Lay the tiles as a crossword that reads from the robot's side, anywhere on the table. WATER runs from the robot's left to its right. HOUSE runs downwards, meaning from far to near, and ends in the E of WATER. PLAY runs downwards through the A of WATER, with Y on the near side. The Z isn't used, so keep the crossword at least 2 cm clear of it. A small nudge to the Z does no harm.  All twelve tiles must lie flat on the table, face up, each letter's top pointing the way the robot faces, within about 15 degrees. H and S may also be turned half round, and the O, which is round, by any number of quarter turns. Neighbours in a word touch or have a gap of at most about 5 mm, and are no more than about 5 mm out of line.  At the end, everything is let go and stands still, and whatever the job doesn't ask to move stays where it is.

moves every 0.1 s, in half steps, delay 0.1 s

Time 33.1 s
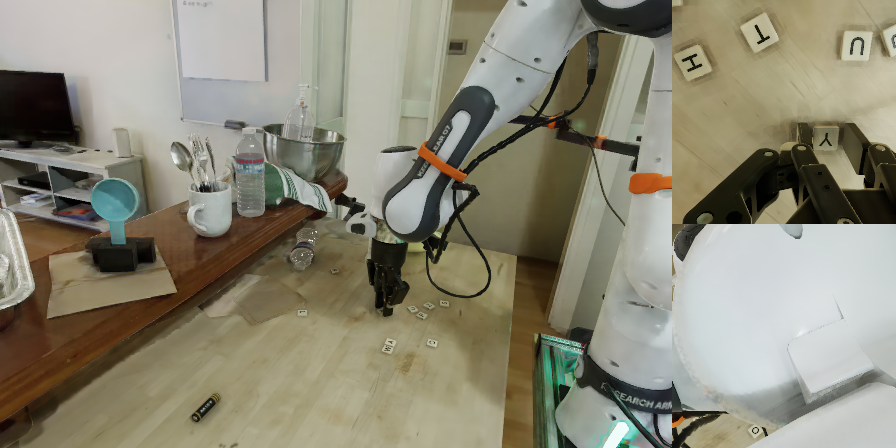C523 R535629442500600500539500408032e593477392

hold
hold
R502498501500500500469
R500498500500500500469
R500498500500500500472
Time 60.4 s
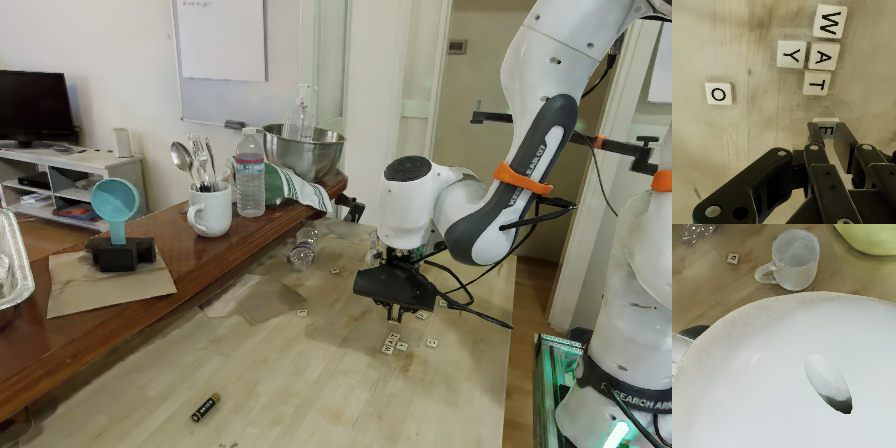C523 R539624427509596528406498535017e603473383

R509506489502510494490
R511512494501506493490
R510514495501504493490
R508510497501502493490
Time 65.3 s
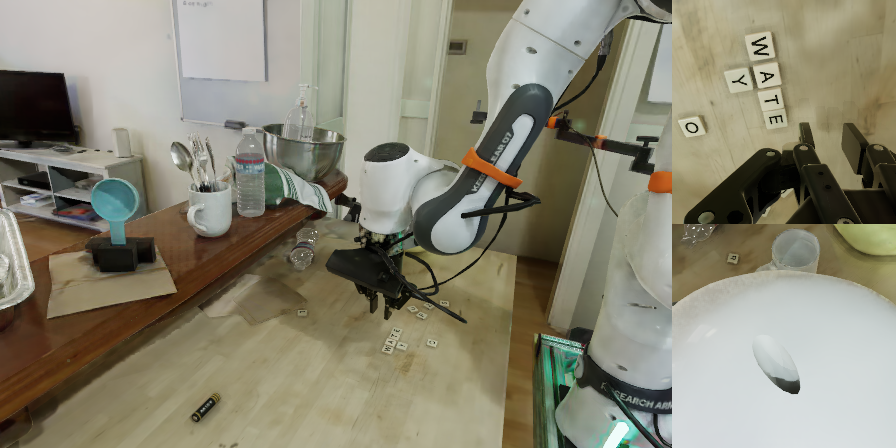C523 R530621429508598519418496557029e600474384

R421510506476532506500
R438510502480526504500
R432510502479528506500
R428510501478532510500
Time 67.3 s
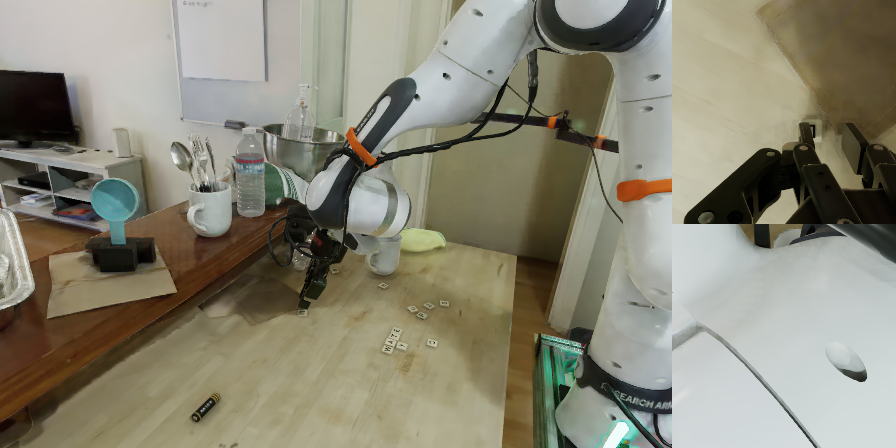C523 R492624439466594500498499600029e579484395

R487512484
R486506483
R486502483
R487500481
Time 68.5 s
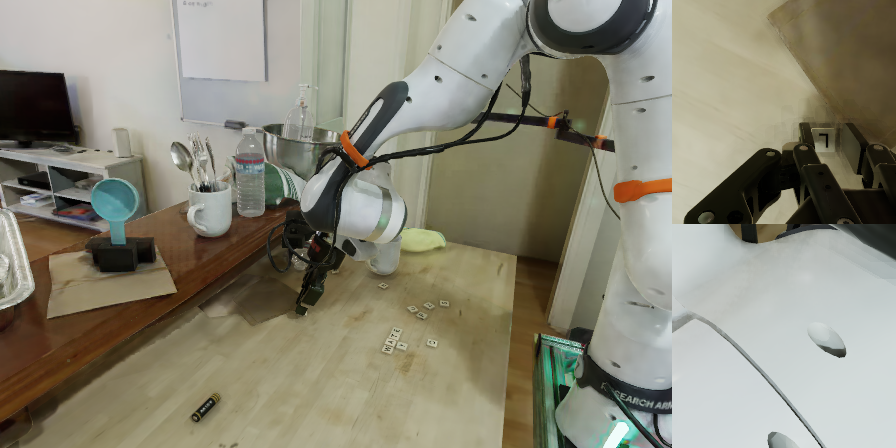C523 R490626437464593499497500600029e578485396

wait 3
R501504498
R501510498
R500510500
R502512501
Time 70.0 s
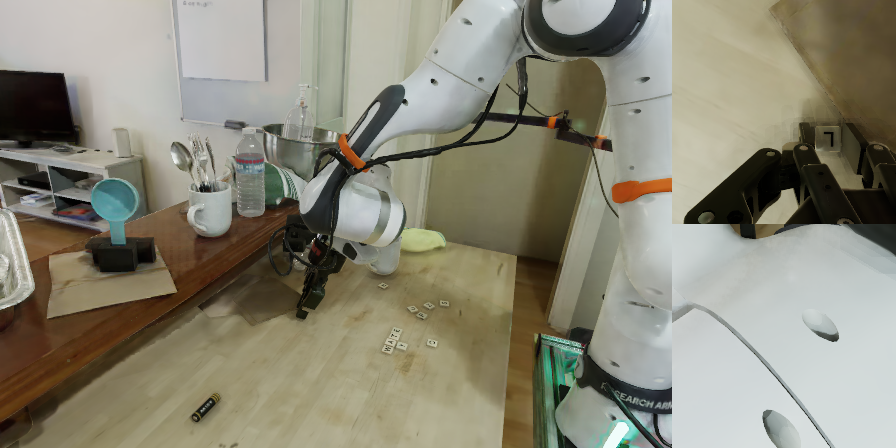C523 R491628436465594498496501600029e577486397

hold
hold
hold
hold
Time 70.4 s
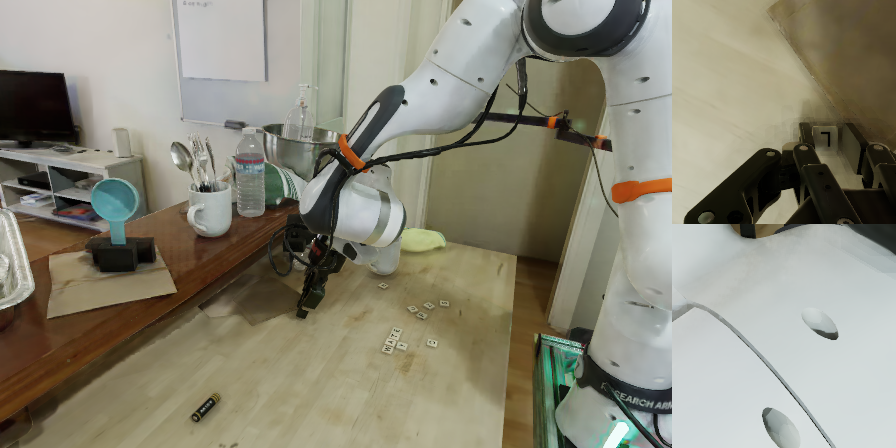C523 R491628437464593499497500600029e577486397

R501500498500498500471
R501500498500498500471
R501500498500500500475
R501500498500500500484
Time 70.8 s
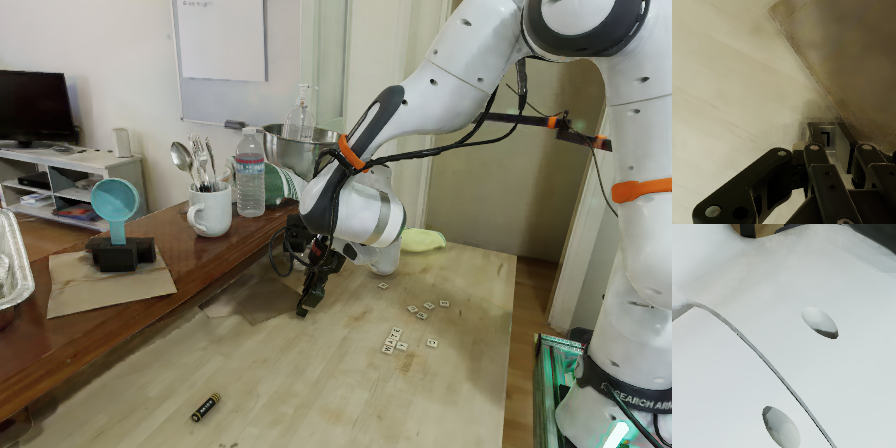C523 R491628437464593499496500600017e577486397

R501500498500500500484
R500500500500500500484
R500480500
R500460500
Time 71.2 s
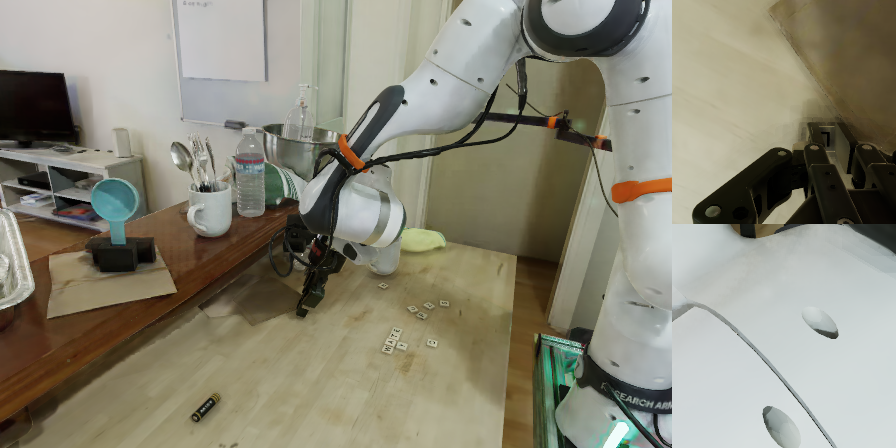C523 R491628437464593498496500600017e577486397

R505452497500484500490
R512446495500468500490
R525458487498454499490
R537470484498446496490
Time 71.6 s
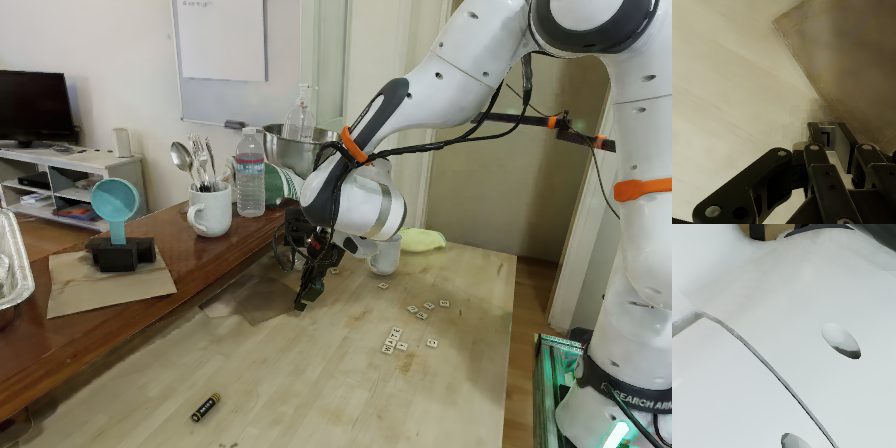C523 R490624437463593497489499599017e579484396

R550482482498442496490
R556488477498442496490
R560490473498440496490
R563488470498440496490
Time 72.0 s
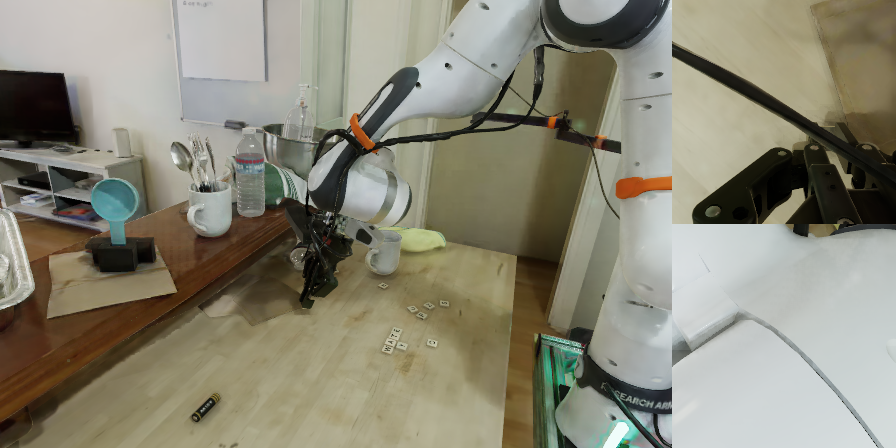C523 R494623436465593488463498593017e582483396

R563486467498440496490
R563486467498440496490
R561486468498440496490
R562486471500440494490
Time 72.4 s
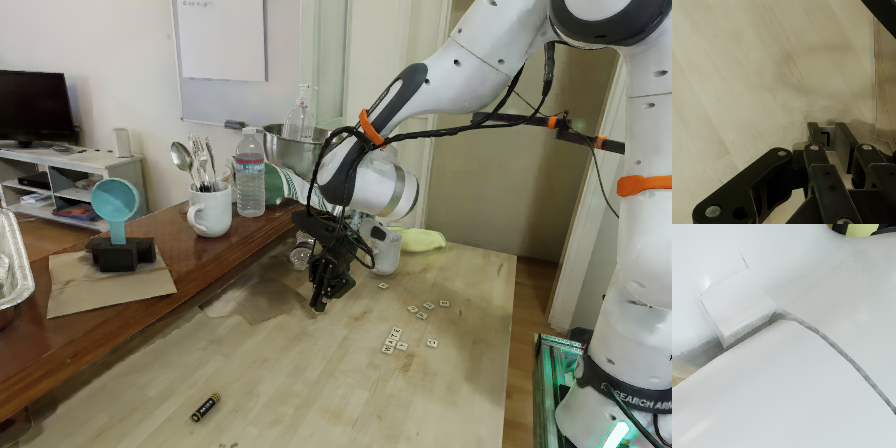C523 R500623432470593478438498579017e585481397

R562486471500442494490
R562486474500442494490
R562488474500442494490
R562488477500442494490
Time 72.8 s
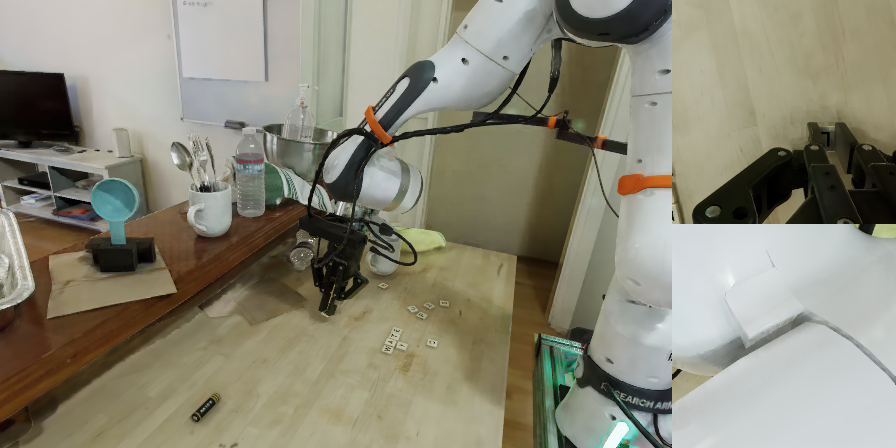C523 R505623429477593471419498558017e587481397

R562488480500442494490
R561488481500442494490
R560486483500442494490
R557486486501442493490
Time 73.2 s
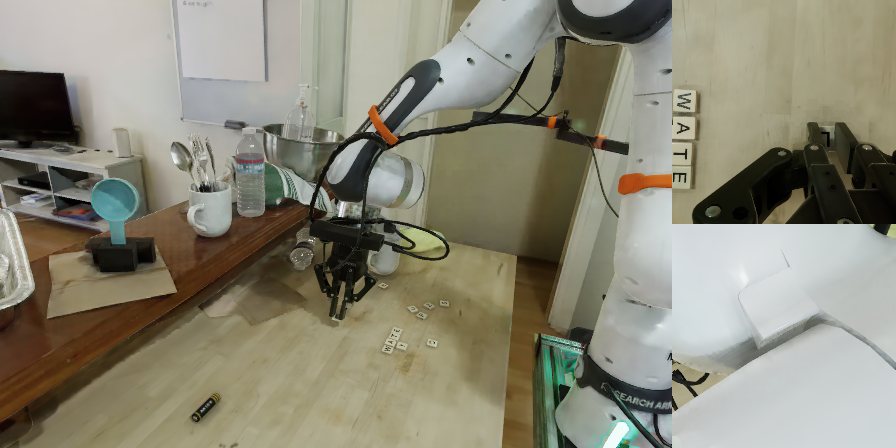C523 R510623426486593466406497533017e588480397

R556486487501442493490
R553486490501442493490
R552486492501442493490
R548484494501442493490
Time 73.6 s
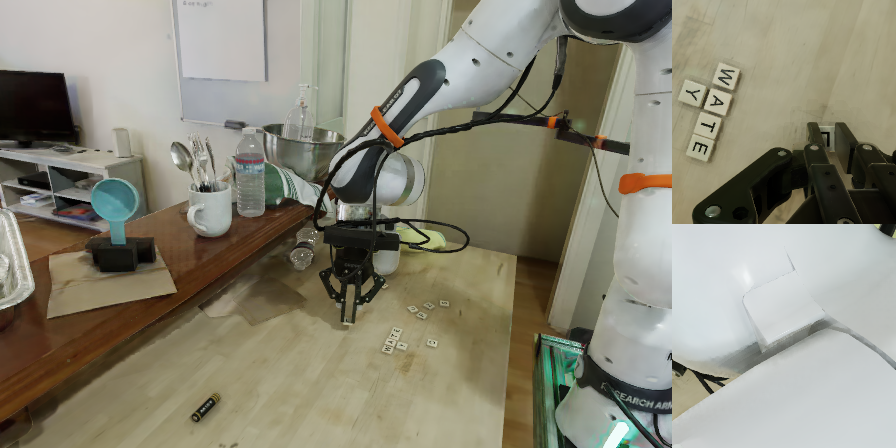C523 R516623423496593464400497505017e588480396

R546484492501442493490
R543484492501442493490
R542486491502442494490
R539486491502440494490
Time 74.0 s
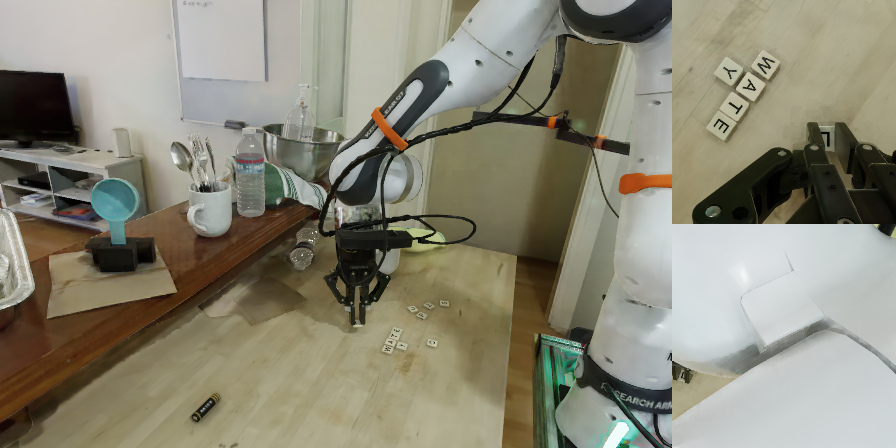C523 R520623421505593464403497477017e588480396

R539486491502440494490
R539484491504442493490
R539484494504442493490
R538486496504442493490
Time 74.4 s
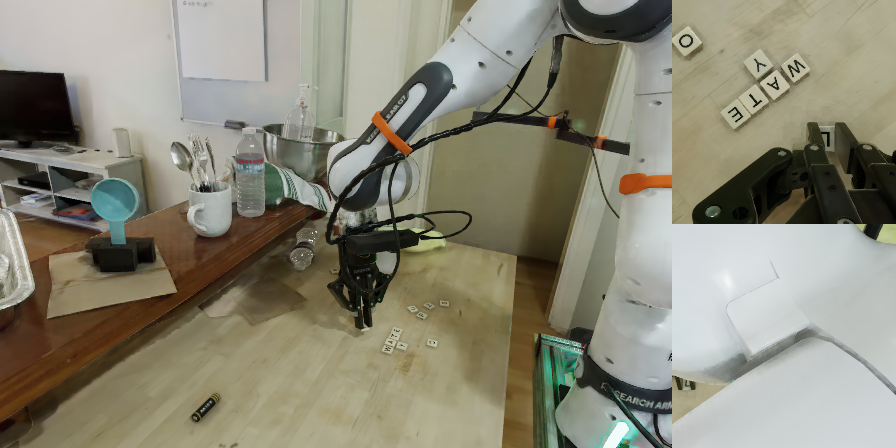C523 R523623419514594468413496451017e588480395

R538488499504442493490
R538490499504442493490
R537490500504442493490
R537492500507442492490
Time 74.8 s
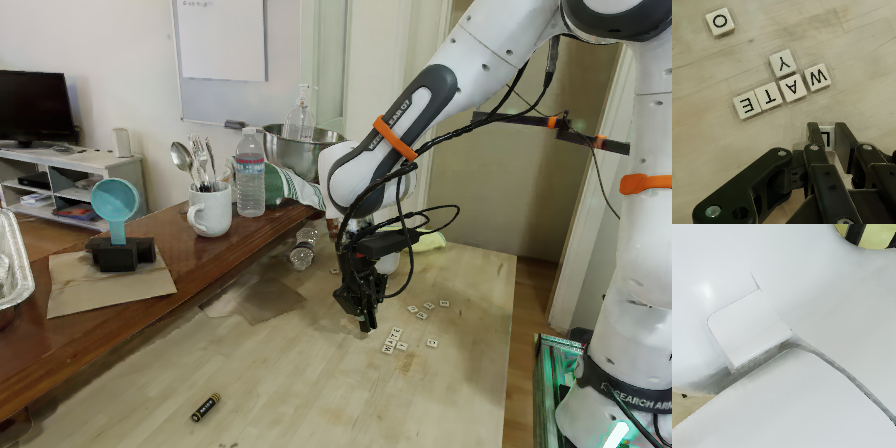C523 R525624418522594473430496429017e587480394

R537494500507442492490
R540494500507442492490
R536498502507458492490
R532502506505474494490
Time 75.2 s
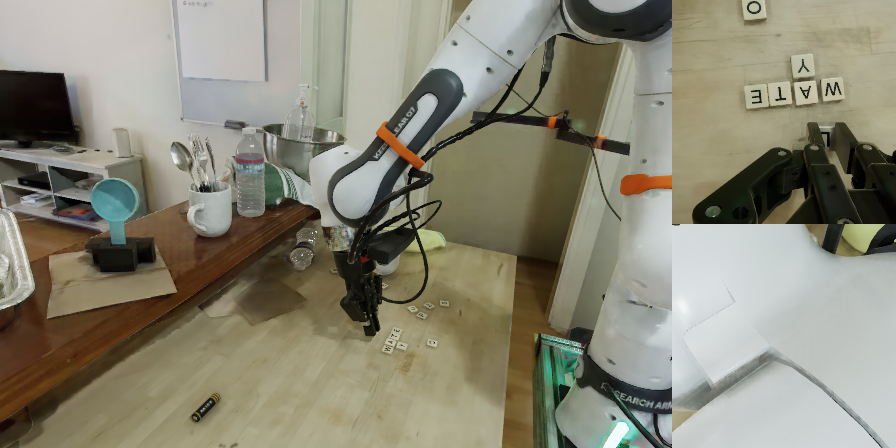C523 R527625416529594481452496412017e586480393

R525504511505486494490
R522506514507492495490
R518506516507494495490
R518504516507496495490
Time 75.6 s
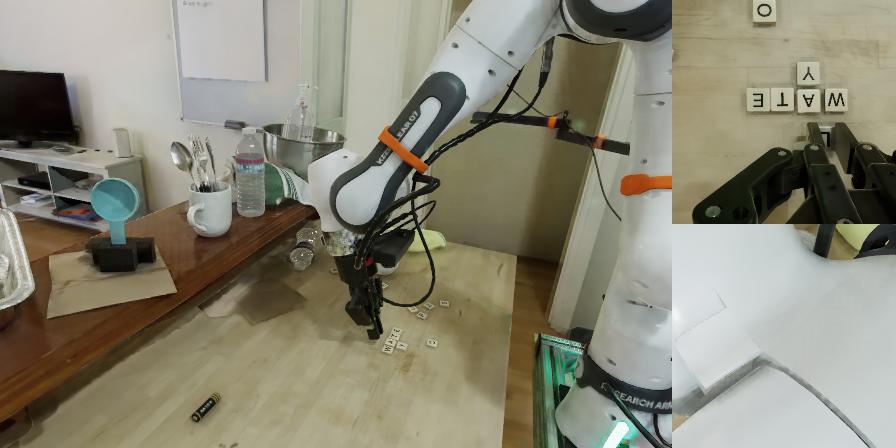C523 R529625415531593482458496409017e586480393

R515504516508496497490
R515502516508496497490
R515502516508496497490
R515500516508496497490
R512500513507498498490
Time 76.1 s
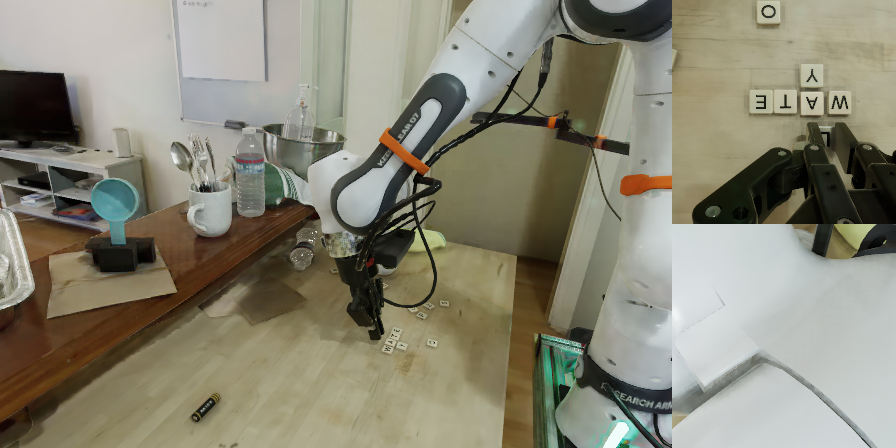C523 R530626416532593483460497408017e586480393

R508500509
R505498507
R502496501
R500496500
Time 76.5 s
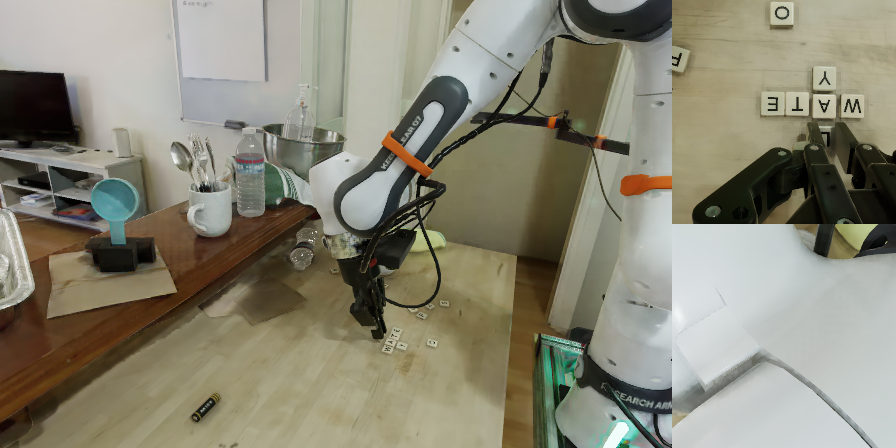C523 R531626417533593485461499408017e586480393

R501494498
R501496498
R502496501
hold
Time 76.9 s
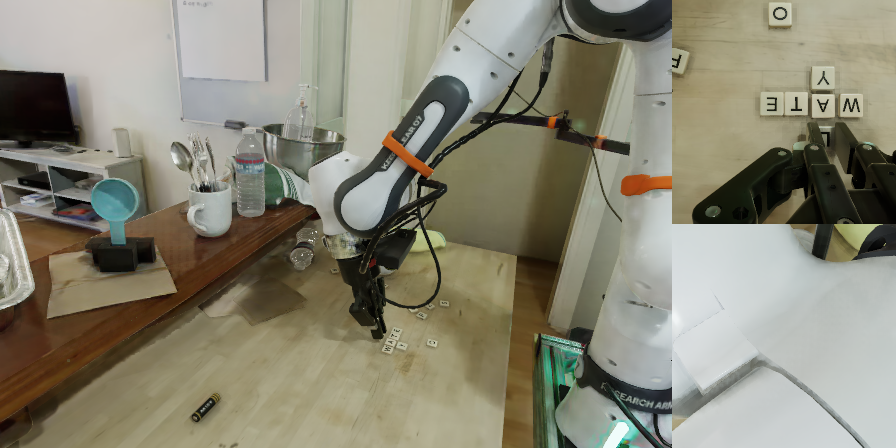C523 R531626417533593486460500408017e586480393

hold
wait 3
R501506498
R503512497
R503514497
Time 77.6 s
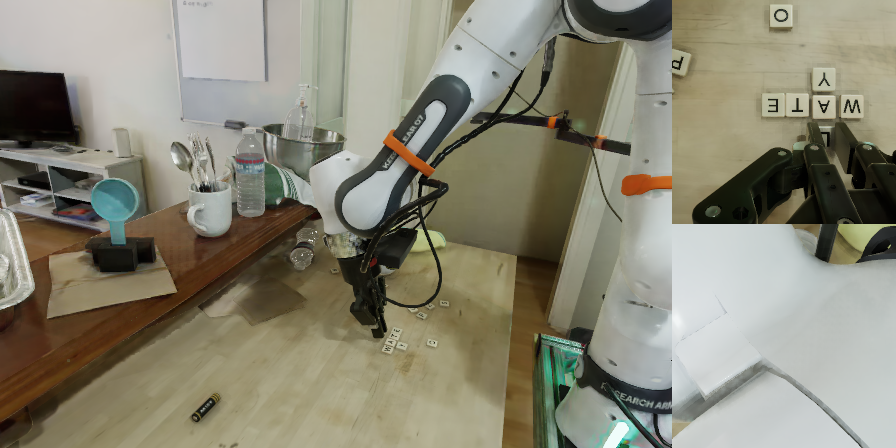C523 R531626417532594486460500408017e586480392

R503514497
R504514498
R501512498
R500510500
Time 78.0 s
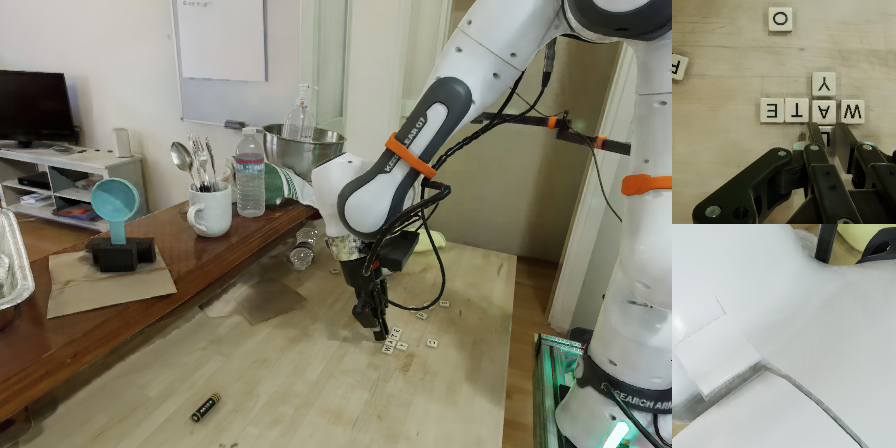C523 R532627417532594486460500408017e586480392

R499508502
R497508500
R497508500
R497506500
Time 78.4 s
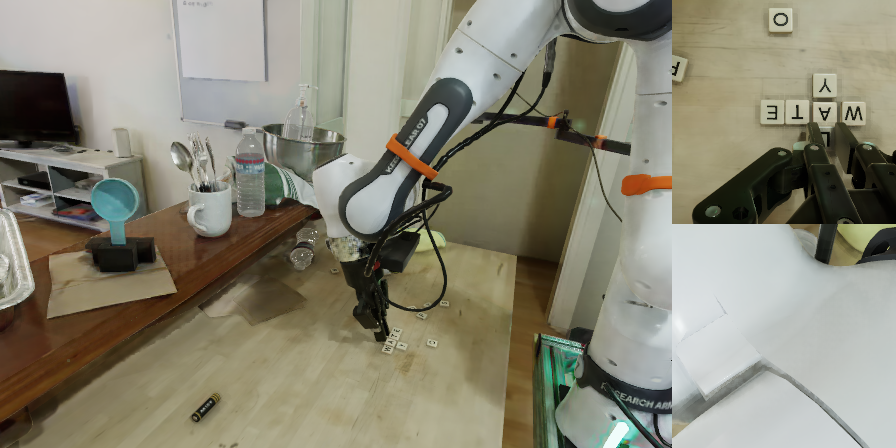C523 R532627417532594486460500408017e586480392

R497506500
R497504500
hold
hold
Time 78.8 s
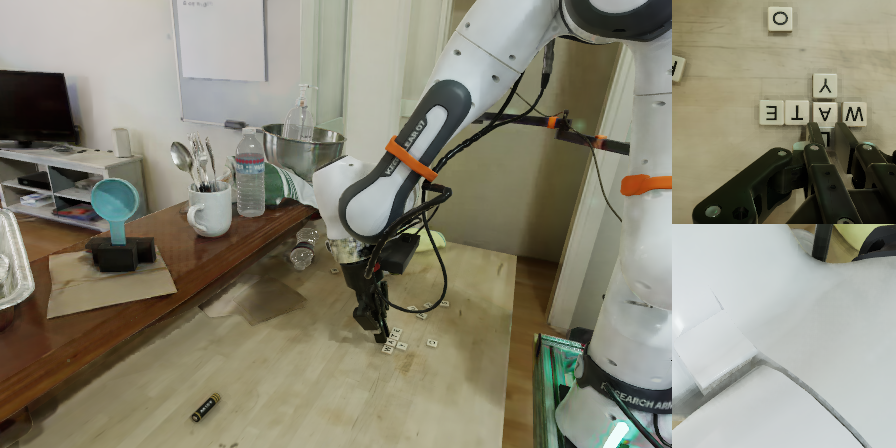C523 R532628416532594486460500408017e586480393

hold
R496498502
R496498502
hold
hold
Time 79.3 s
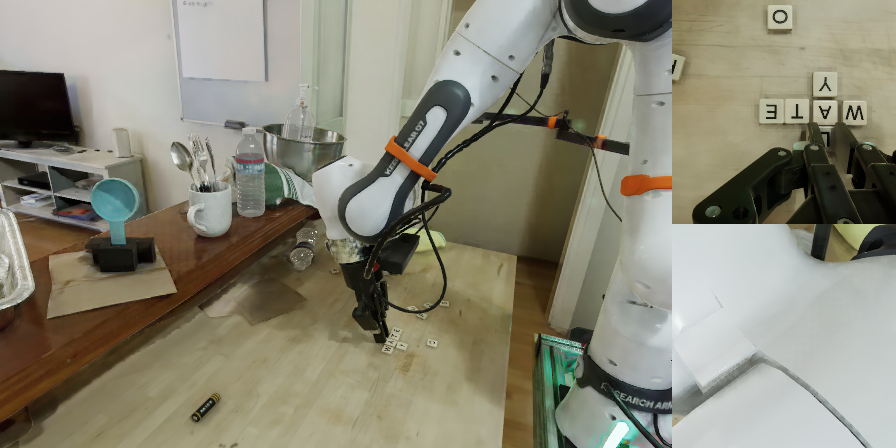C523 R532628417532594486460500408017e586480393

hold
hold
hold
R503500500500500497515
R503498500500500497515
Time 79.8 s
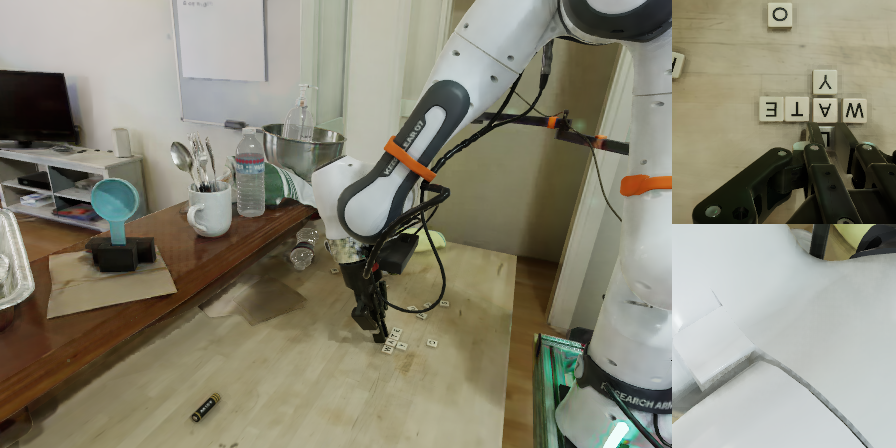C523 R532628417532594486460500408017e586480393

R501498498498500499515
R501498498498500499506
R503478500
R504458498
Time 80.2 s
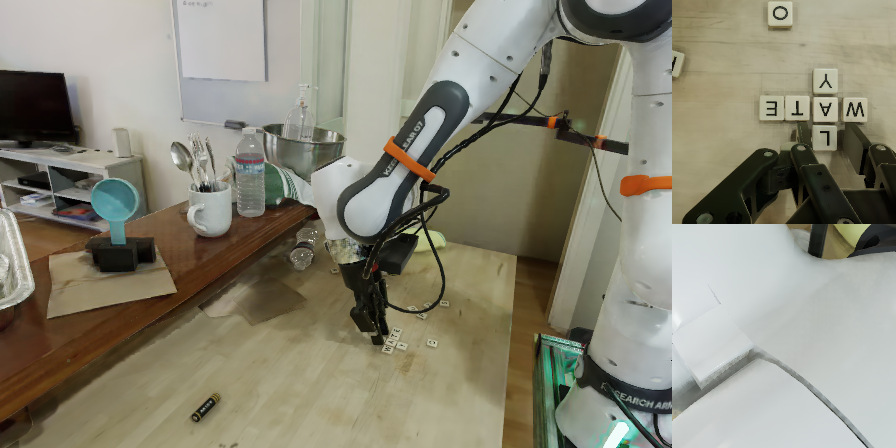C523 R532628417532594486460500408032e586480393

R519452514502498504500
R536450528503496508500
R560460544504492514500
R582472555504490514500
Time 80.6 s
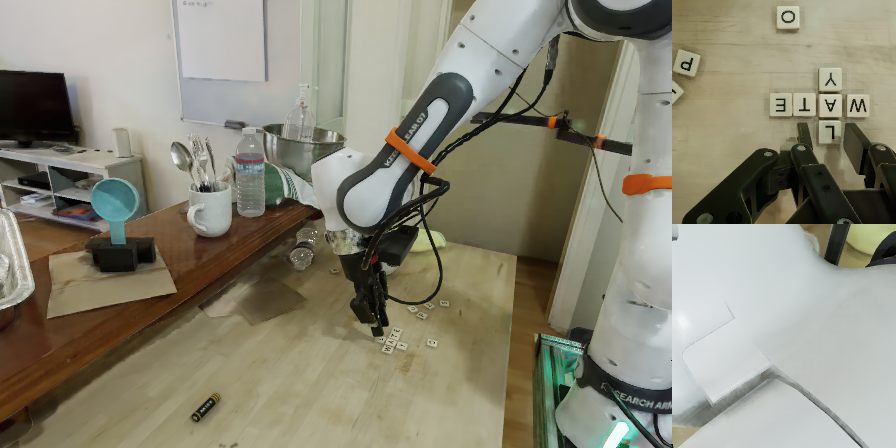C523 R532624420532594487460501408032e588479392

R577484548504490514500
R578492551504490517500
R578496551504488520500
R561496539504488517500
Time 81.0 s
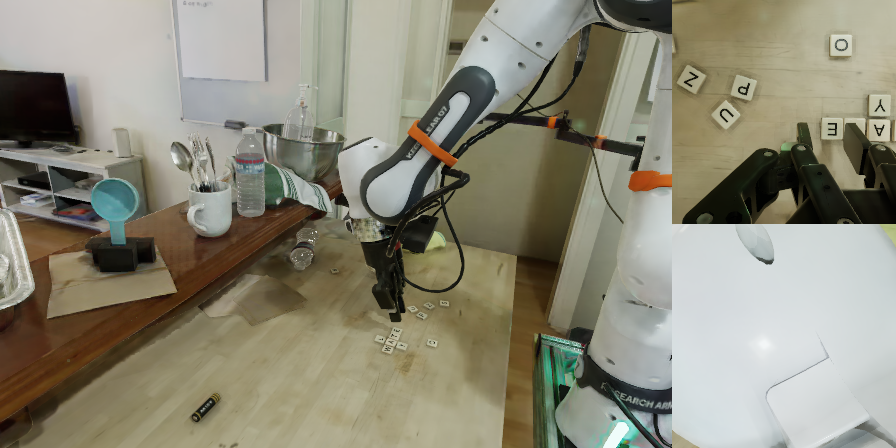C523 R542622428529595489461501408032e595476390

R566494543506488518500
R566492546506486518500
R570494550506486521500
R575494554507486522500
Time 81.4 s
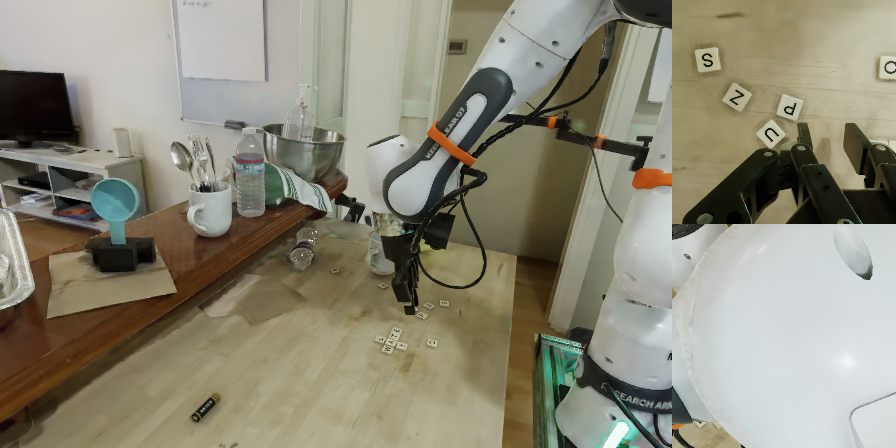C523 R550623435523597491464500407032e599475389

R573494550507486522500
R569492546507484522500
R561492539509484521500
R557492535509484521500
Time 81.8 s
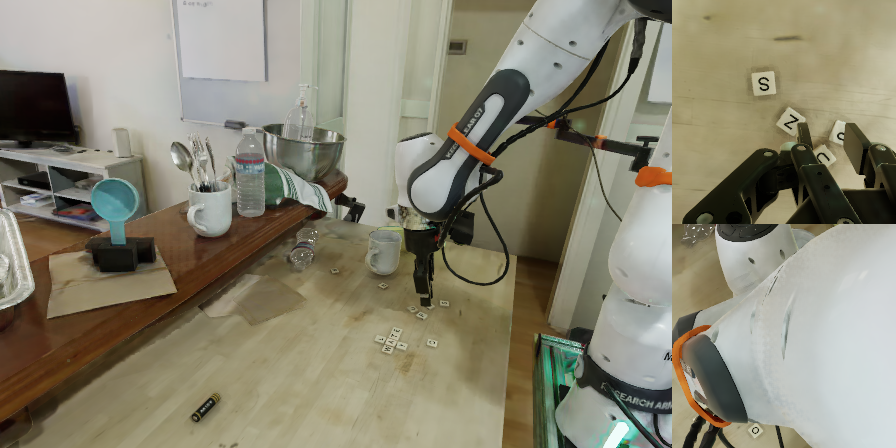C523 R560623444516599494468499405032e604474388

R552498532509486521500
R546502526509486521500
R534502516506488518500
R526502512506490518500
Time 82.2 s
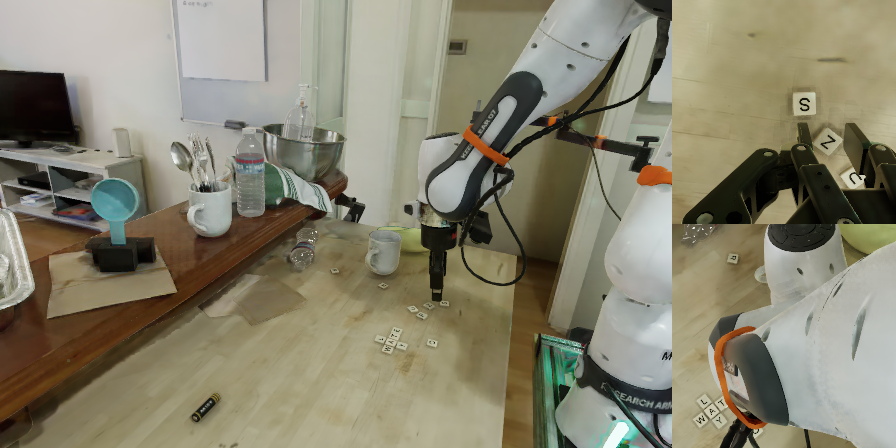C523 R566624450510600497473500404032e607473388

R521502510506490518500
R519502508506492518500
R517500504504494514500
R513504500504496511500
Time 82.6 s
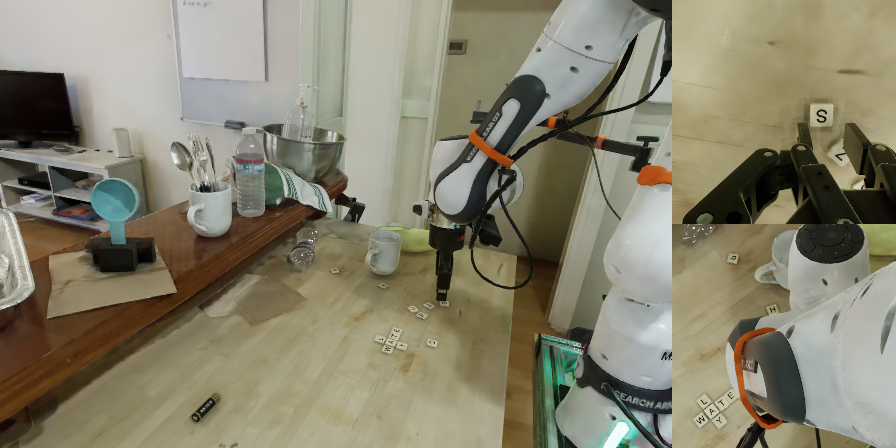C523 R569625452505600499477500403032e608473388

R507508498502496510500
R504512498502496510500
R504516498503498508500
R504514498503498508500
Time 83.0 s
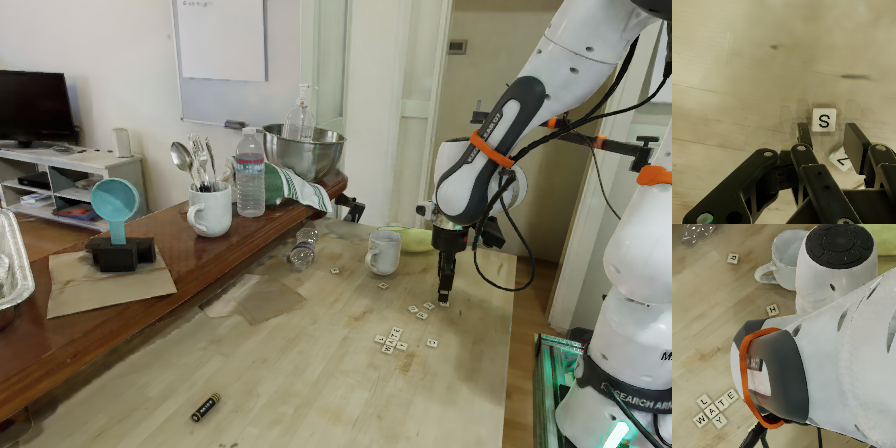C523 R570626452503600499477500403032e608473388

R504510498502498507500
R504506498502498507500
R504502501502498507500
R504502501502498507500
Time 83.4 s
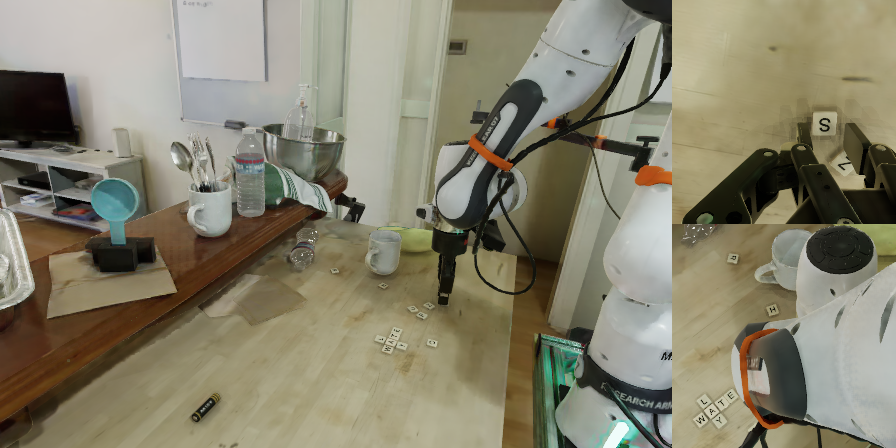C523 R570627452503600499477499403032e607474390

R504502501502498507500
R506502500503498505500
R506500500
R504500498
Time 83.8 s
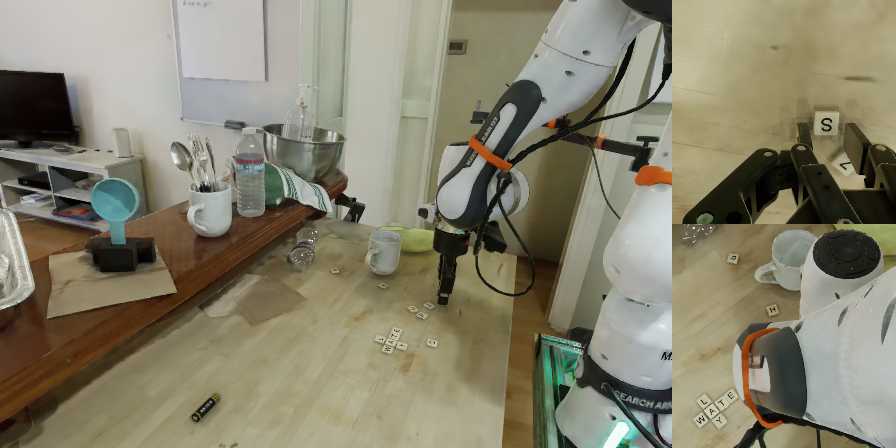C523 R570627452500600500477500403032e607474390

hold
R498496499
R498496499
R498496499
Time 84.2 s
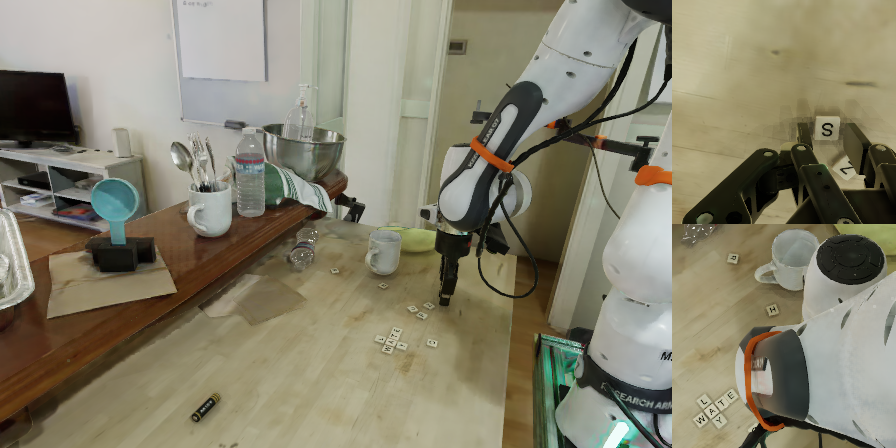C523 R571628452500600500478500402032e608474390

R498502499
R498508499
R497508497
R498510496
R500512494
R498510496
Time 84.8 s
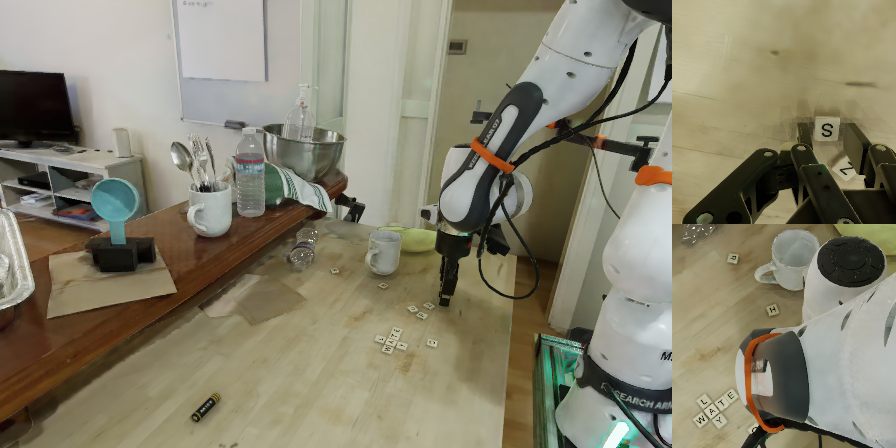C523 R571628452500600501478501402032e608474390

R500510497
R498508499
R497508500
R497508500
R497508500
R497508500
R497508500
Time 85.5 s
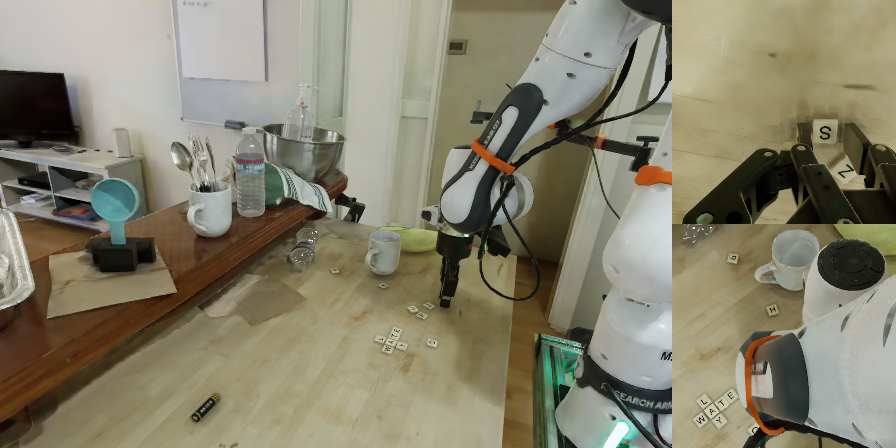C523 R571629451500600501478500402032e607474390

R497506500
R497502503
R497500503
R497498503
